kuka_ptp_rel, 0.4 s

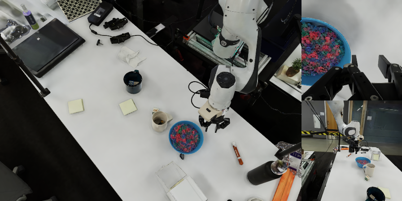R joints -3 18 26 -132 -5 159 -7, 524 241 134, 13 16 -98, -54 84 7, 41. Camera 1008 279 1188, -35 -30 -89, -66 75 0

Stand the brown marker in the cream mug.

PTP_REL {A1 3.23, A2 1.41, A3 0.63, A4 -2.07, A5 -1.59, A6 6.83, A7 -0.79}
GRIP(40.1)
